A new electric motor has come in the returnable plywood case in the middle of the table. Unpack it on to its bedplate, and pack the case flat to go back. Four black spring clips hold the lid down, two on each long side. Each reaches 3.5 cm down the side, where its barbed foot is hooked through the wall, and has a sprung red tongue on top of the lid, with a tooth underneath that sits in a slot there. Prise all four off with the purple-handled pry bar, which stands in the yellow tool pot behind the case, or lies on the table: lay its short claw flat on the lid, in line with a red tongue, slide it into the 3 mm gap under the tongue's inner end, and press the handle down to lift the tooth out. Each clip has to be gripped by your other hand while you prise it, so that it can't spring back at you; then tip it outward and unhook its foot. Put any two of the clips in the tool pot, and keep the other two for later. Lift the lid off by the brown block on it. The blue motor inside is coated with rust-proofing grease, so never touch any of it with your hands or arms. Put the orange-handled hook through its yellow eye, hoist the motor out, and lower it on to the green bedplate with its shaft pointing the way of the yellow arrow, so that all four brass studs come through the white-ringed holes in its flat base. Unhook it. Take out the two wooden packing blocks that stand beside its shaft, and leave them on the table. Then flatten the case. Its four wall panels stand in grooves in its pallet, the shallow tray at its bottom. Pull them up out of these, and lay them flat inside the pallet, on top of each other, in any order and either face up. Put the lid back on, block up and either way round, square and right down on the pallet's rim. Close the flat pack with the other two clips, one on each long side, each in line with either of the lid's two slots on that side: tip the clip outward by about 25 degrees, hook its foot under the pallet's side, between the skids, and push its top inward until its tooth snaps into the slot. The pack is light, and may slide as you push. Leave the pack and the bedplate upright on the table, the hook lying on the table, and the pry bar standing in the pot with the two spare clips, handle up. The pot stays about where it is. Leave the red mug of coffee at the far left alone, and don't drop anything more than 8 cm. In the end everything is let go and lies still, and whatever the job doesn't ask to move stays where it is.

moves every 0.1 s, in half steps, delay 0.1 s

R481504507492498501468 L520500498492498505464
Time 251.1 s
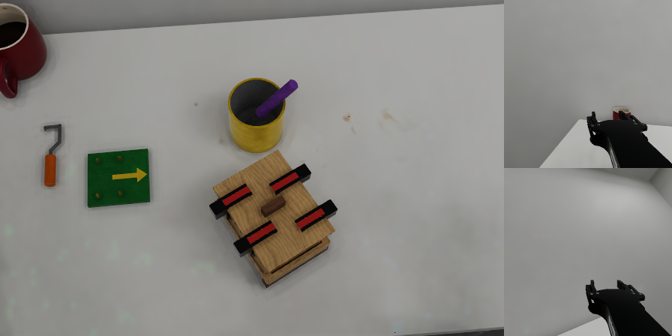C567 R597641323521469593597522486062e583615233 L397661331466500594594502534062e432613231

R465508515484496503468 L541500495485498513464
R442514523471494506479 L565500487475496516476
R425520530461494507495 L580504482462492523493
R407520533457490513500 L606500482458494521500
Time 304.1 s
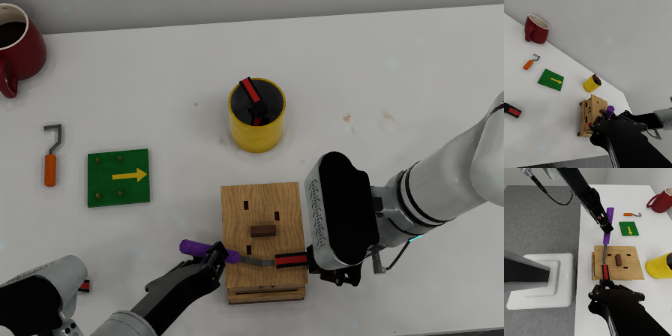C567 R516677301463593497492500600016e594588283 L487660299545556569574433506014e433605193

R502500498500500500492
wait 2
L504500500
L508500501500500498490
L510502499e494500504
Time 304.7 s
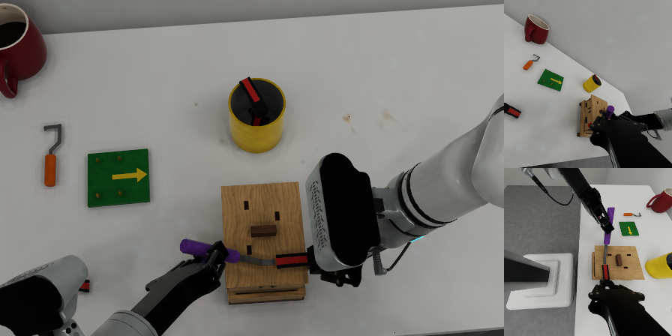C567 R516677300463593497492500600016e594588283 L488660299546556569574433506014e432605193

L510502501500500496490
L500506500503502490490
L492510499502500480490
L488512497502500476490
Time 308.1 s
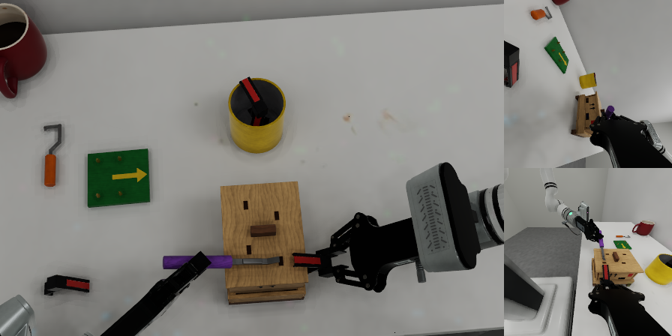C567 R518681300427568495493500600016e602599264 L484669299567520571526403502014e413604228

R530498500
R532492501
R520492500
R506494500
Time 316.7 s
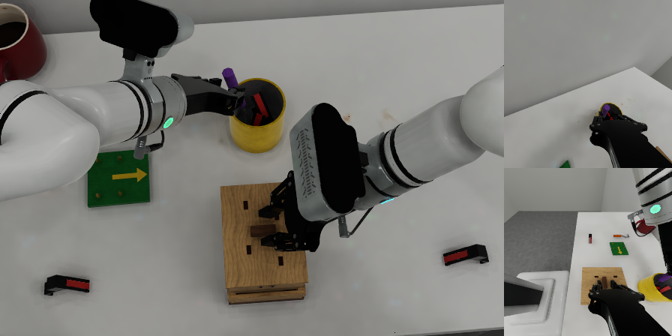C567 R500672309444583496493501600028e583603274 L485667352540573555589483458027e422590266

R494504500500498500473 L381524458507470511500
R498500502500500500484 L383532455507470511500
R500500500500500500492 L388534451505468508500
R500500500502500500492 L389532453505468508500
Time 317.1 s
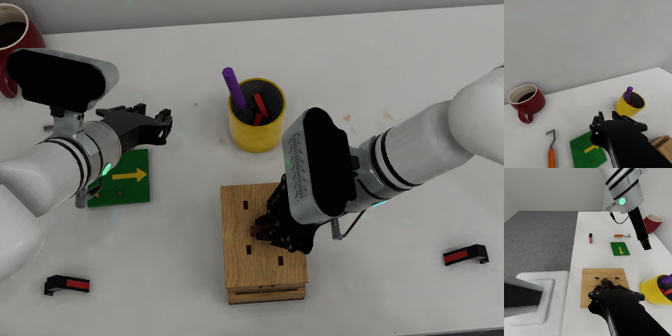C567 R500673309445583495493501600010e582603274 L463671346524572566596491475027e414598250

R500500500502500500492 L391532453505468508500
R500482500 L391530453506468506500
R502466500 L391530453506466504500e512520423
R536470499 L407544458506472504500e523520440
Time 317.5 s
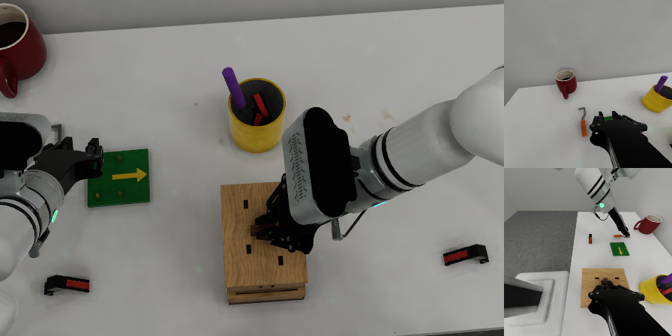C567 R500670308445583496493501600010e584603273 L437677336501569573600496502027e417606230

R571484496 L422556466506478506500
R605500494 L460562479502486502500
R611502493 L497560490
R613508493 L512530501
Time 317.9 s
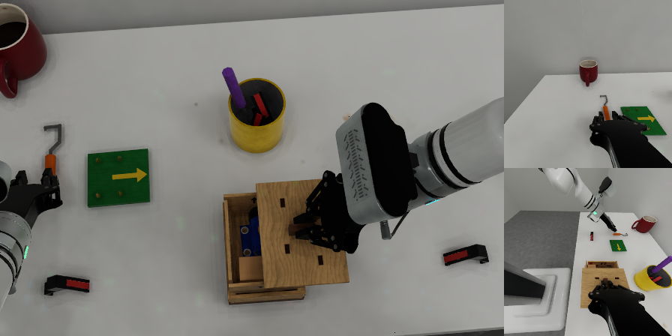C567 R517668307444583496492500600010e594601269 L426689331492567574599500511027e422610223

R607508491 L510508503
R571522494 L506496506
R538536497 Le492496505
R510536497 Le490496505
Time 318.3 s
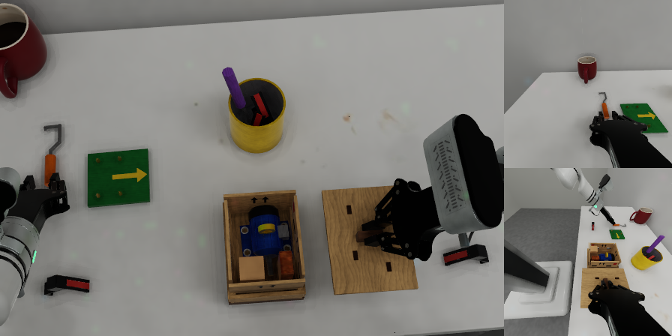C567 R532672306445583496493500600010e601600263 L428690332493567574599498512027e424611224

R500532496
R498532498
R498532498
R498532498
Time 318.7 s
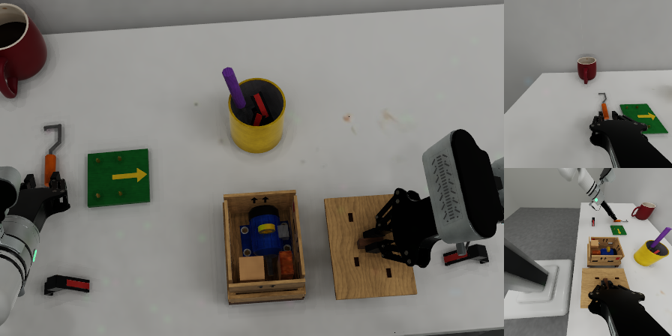C567 R532678306445583496493500600010e600602262 L427690332492567574599499511027e423610224

R498532498
R498532498
R498530498
R498530500
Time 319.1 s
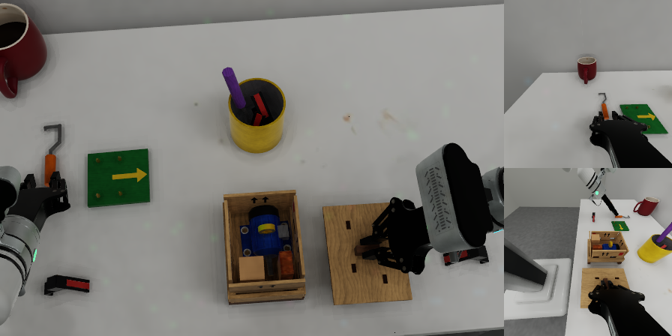C567 R532686306445583496493500600010e597603262 L427690332492567574599499511027e423610225

R496530500
R496528500
R496528500
R496516500500500500517
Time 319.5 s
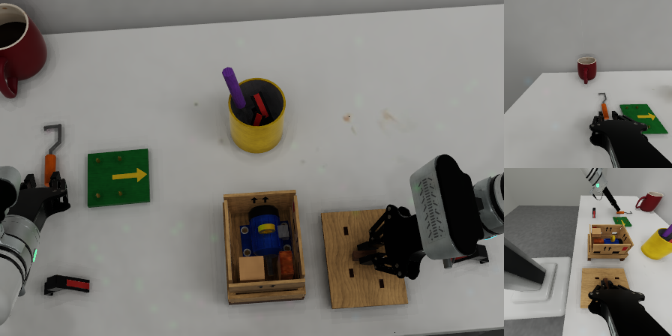C567 R533692306445583496493500600010e595605262 L427690332492567574599499511027e423610225

R494502500500500500517
R498500498500498500514
hold
hold
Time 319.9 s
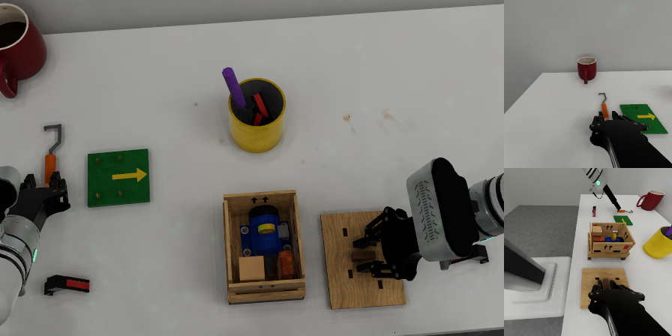C567 R532692306445583496493500600025e594605263 L427690332492567574599499511027e423610225

hold
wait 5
R510484503 L499510508
R522466504 L499518518
R528456504493526489500 L504520524
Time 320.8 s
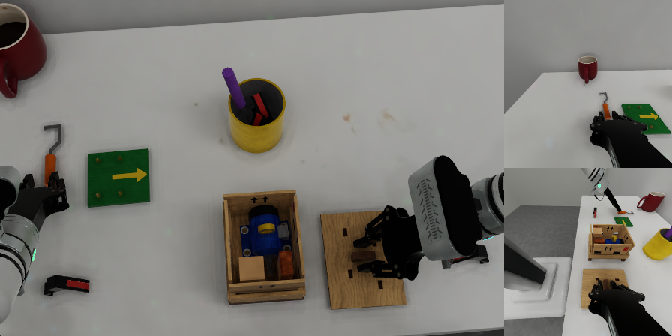C567 R533689306444583496492500600025e596604262 L426692333491567574599500512027e424610227

R526452500483548481500 L508518529
R510458497482558476500 L507510517500500498478
R506468498480568472500 L507502507500500498478
R496470498484570475500 L506500502500500500488
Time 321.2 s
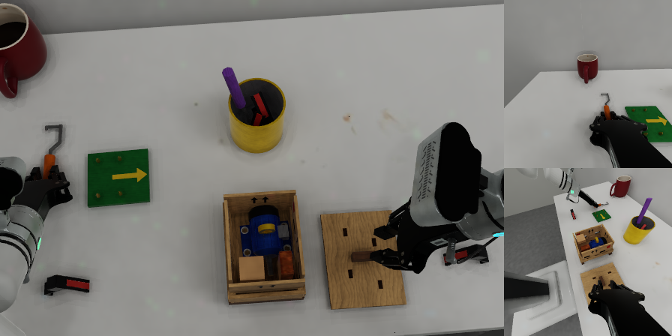C567 R536680306459591504539513591025e599604259 L426694336492567574599500512013e426611231

R492470497488570477500 L504500500500500500492
R488468499492572479500 L504500500500500500493e492496505
R488468499494572479500 L502500500500500498492e490496505
R486466497497574484500 L498478502
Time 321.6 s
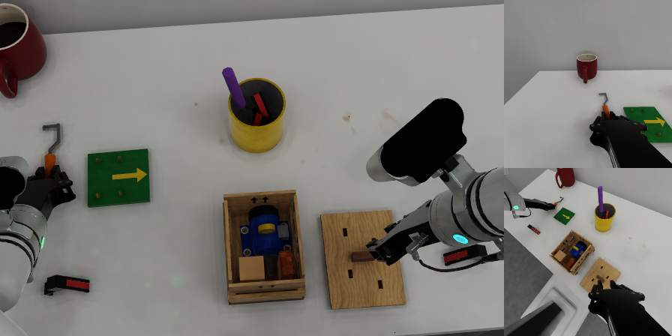C567 R536674306477597513579510560025e592607260 L427694336492567574599499512013e425611231

R484466497501576484500 L498458500
R486472497503562488500 L498422500
R484476497503546490500e453496530 L492402495
R492488497500524494500e489486533 L503390492495494486490
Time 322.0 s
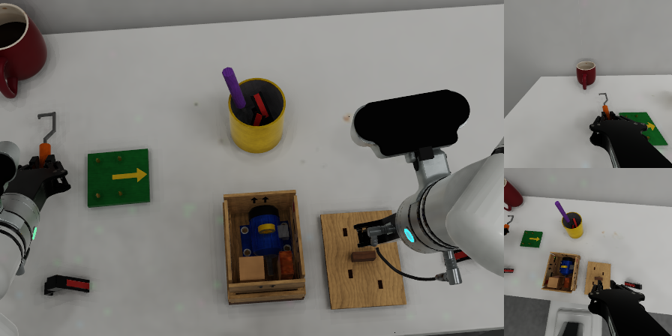C567 R534668306498598520600501508025e577610264 L428680337493567574599499511013e416605231

R498496502 L511394483490486473490e418430520
R506502502 L528422476484478455490
Re521486518 L540452471477474438490
Re524482522 L545472465471468433490
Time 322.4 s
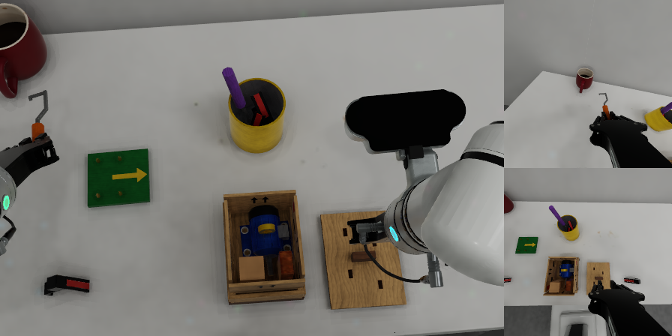C567 R533667305499598520600499508025e576609267 L434665333504574567593473523013e404596233

R506500504 L545474465467464435490
L547478464463464439490
L545478463458464442490
Re520482520 L545482463454462446490
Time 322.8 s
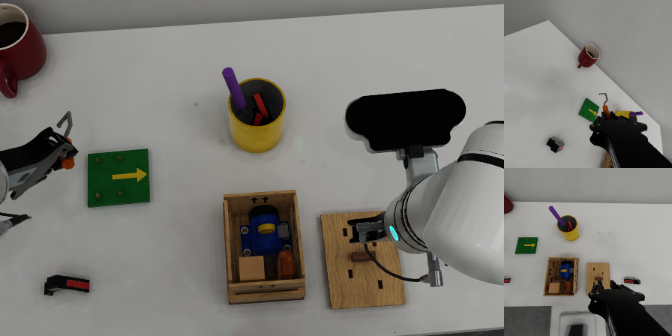C567 R533667306499598520600499508025e578607269 L445659326528581552563444553013e399588236

Re522480522 L545482463450462448490
R504498504 L547482462446462451490
L545482463441462455490
L547482464437464461490
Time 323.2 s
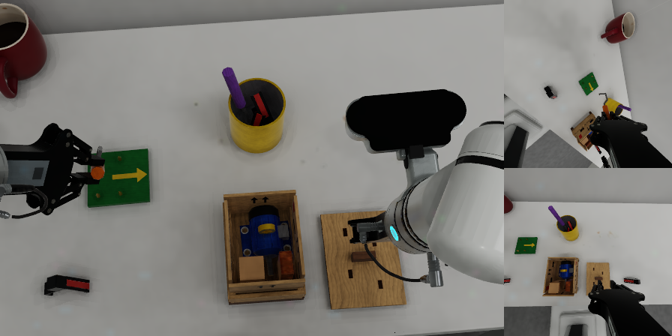C567 R534667306499598521600499508025e580605272 L457652319551581530519456588013e400586244

L551482462435464465490
Re515486513 L569486467440470469490
Re515486513 L585494471444474473490
R504498502 L602508484467486487490
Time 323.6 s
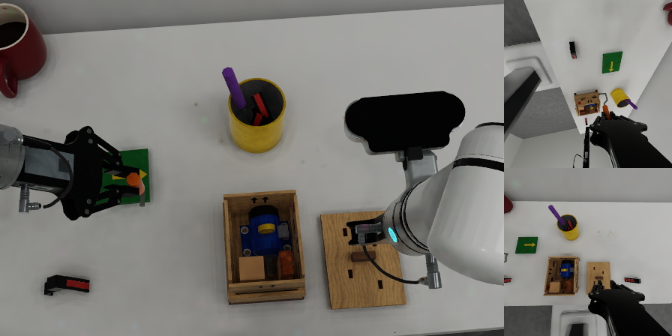C567 R533667306499598520600499508025e581604273 L471648313567574510490495599013e405586253

L611520495486496499490
L612522503
L608524503e562534531
L584520501e552528522
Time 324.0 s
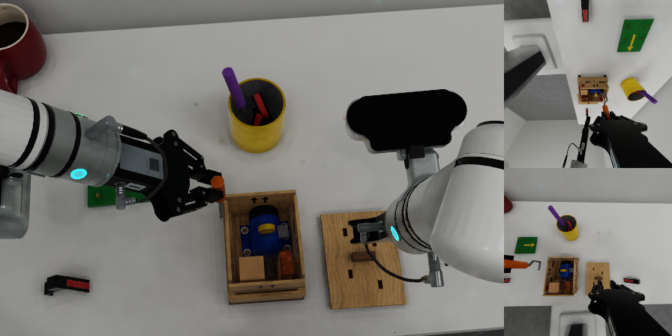C567 R534667306500598520600499507025e582603273 L493651314567573508488500599013e414590260

L564516497
L528514498
L504512496
L492512497496496504490
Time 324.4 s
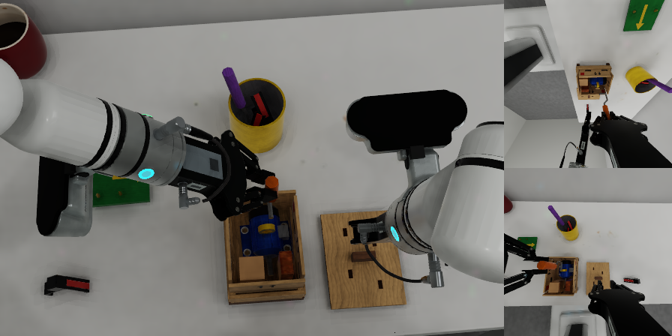C567 R534667306499598520600499507025e582603274 L502652314568573507490499599013e420593263

L492512497496496504490
L492512497496496504490
L492510497498496506490
L492508497
L496502500
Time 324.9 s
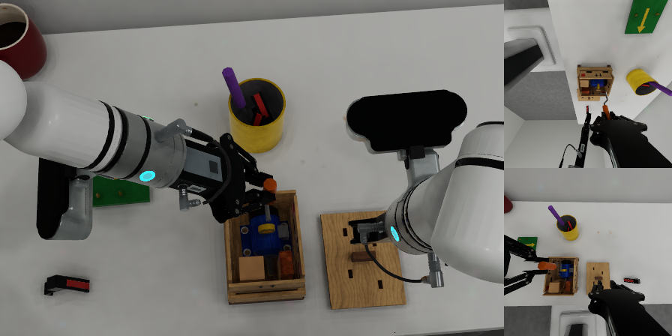C567 R534667306499598520600499507025e582603274 L502653314567574508488500599013e420593263

L496504500
hold
hold
hold
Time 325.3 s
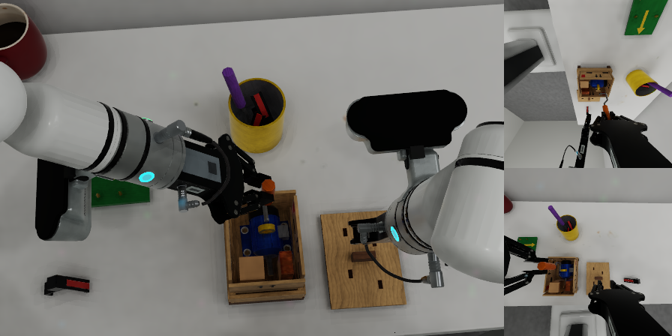C567 R534667306499598520600499507025e582603274 L501653314567574508488500599013e420593262

hold
hold
L500512506500500498490
L499526510
L501532508500498498490
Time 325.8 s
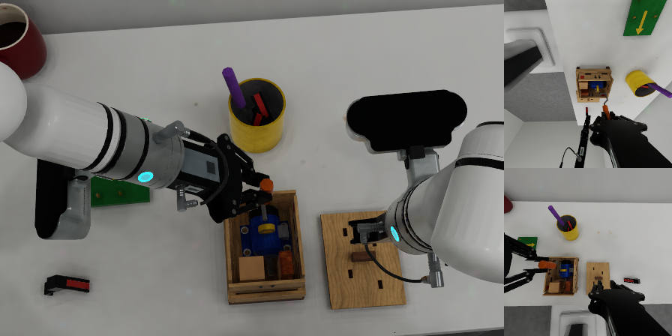C567 R534667306499598520600499507025e582603274 L501655315567574508488500599013e420594262

L504530504
L502528500
L502524500
L505514490
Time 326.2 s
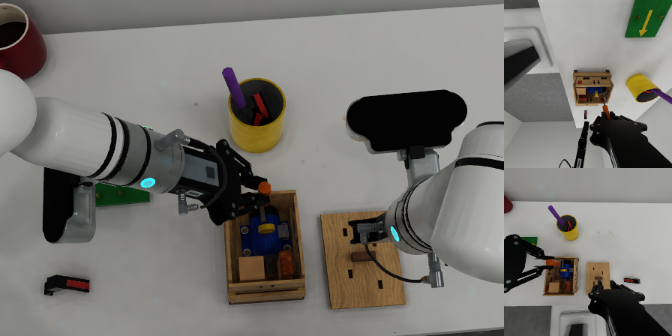C567 R534667306499598520600499507025e582603274 L501661316567574509488499599013e422596261

L506504480
L506500478
L504500480
L501496488
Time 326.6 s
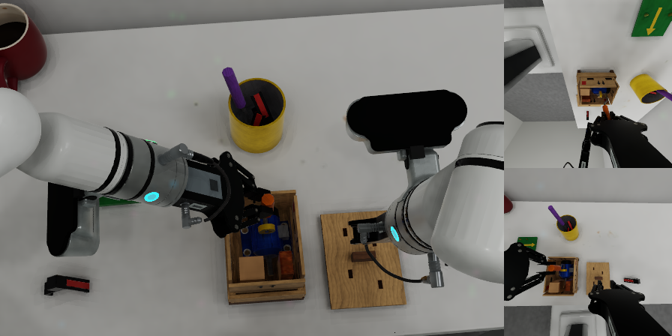C567 R534667306499598520600499507025e582603274 L502662312567574509488500599013e421597259

L500490496
L498482500
L498476500
L500484502
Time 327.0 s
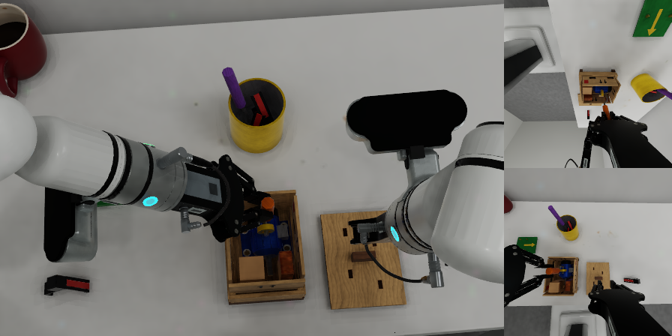C567 R534667306499598520600499507025e582603274 L501660311567574508487500599013e420597259

L506488504e504504498
L508492503
L508494499
L508494499
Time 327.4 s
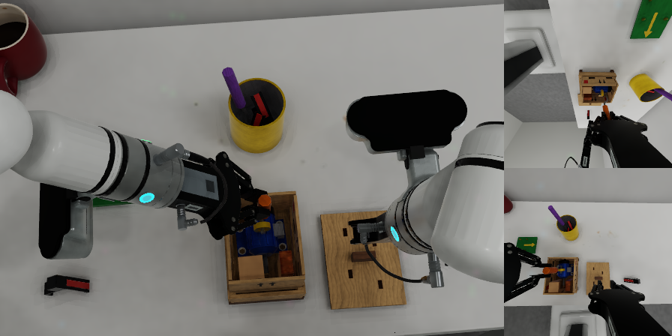C567 R534667306499598520600499507025e582603274 L501659312566574509487500599013e420597259

L506494500
L506494500
L504496500
L502498500
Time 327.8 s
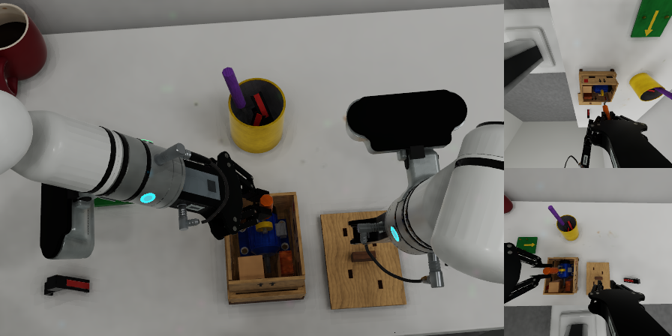C567 R534667306499598520600499507025e582603274 L501658312567574509488500599013e420597259

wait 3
L500478498
L500458496
L498438500
L496432502
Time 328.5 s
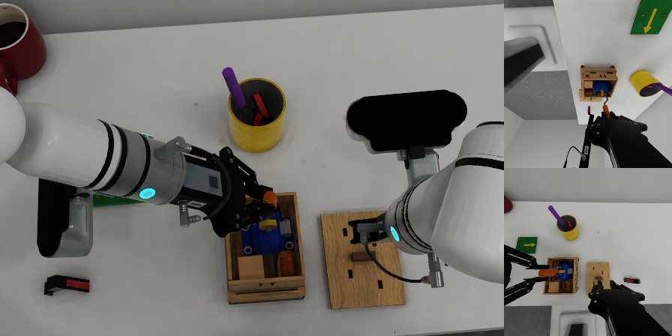C567 R534667306499598520600499507025e582603274 L502653311567573508487501599013e419595259

L483434511502492500490
L469442516502480502490
L438472525502460502490
L415496533502446502490
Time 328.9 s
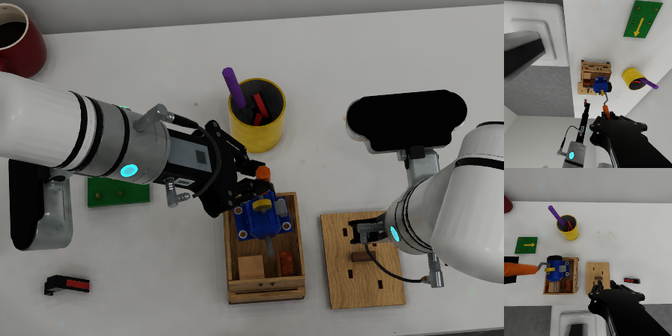C567 R534667306499598520600499507025e582603274 L497639313566573518472501596013e413592257

L405506538500440502490e474526426
L409502539502440502490e488528431
L415504535502440500490
L417504533502440500490
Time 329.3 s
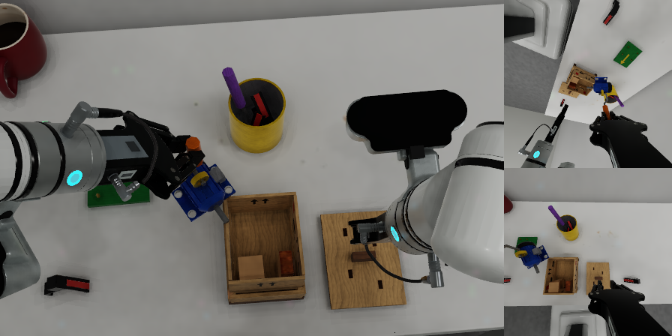C567 R534667306499598520600499507025e582603274 L478640321551574544433501575013e410597245

L415502539502438500490
L415502537502440502490
L419520534502444502490
L423536534502444502490
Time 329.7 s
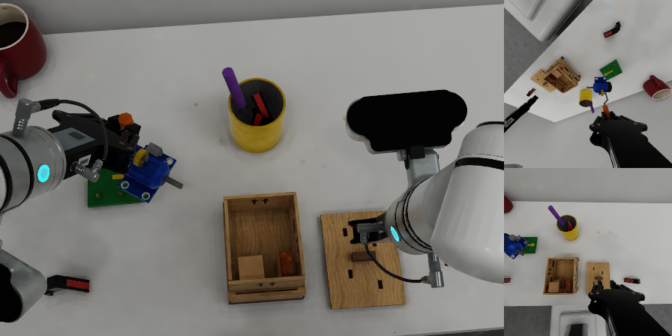C567 R534667306499598520600499507025e582603274 L463641328530574560410501543013e413602238

L435556529500444500490
L446564524502444500490
L467560517502450500490
L481550513502456500490
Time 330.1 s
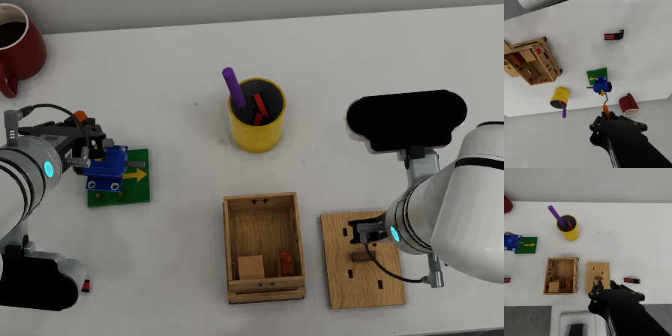C567 R534667306499598520600499507025e582603274 L448654333500574567400501499013e425610234

L497524508502478500490e526508506
L504504504e493496507
L494494506
L492494505
